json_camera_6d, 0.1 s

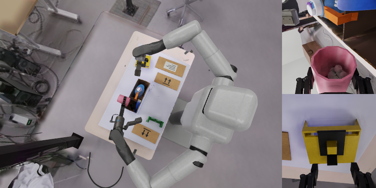R 10 -266 1188, 5 -7 100, -98 -18 3, 55. L -114 48 1033, 10 -76 64, -21 62 76, 59. Camera 1240, 0 -19 -98
{"right": {"position": [0.010, -0.266, 1.188], "rotation": [-0.182, 0.980, 0.078, -0.982, -0.185, 0.032], "gripper": 0.055}, "left": {"position": [-0.114, 0.048, 1.033], "rotation": [0.972, 0.215, 0.096, -0.211, 0.616, 0.759], "gripper": 0.059}}

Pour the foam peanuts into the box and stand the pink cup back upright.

{"right": {"position": [0.011, -0.266, 1.188], "rotation": [-0.181, 0.980, 0.077, -0.982, -0.184, 0.033], "gripper": 0.055}, "left": {"position": [-0.098, 0.053, 1.029], "rotation": [0.906, 0.239, 0.350, -0.424, 0.506, 0.752], "gripper": 0.019}}
